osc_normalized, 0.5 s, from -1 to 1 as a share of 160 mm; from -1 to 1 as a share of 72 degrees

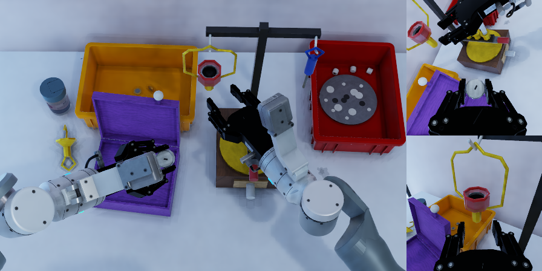R 587 71 211, 81 57 -14, 58 -82 0, 44. L 467 169 214, 55 -66 -51, -83 -35 -44, 29. Camera 97 94 1056, 44 1 -90, 3 -100 0

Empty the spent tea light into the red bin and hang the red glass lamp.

[0.000, 0.000, 0.000, 0.000, 0.000, 0.000, -0.22, 0.032, 0.126, 0.029, -0.105, 0.270, 0.224, 0.35]
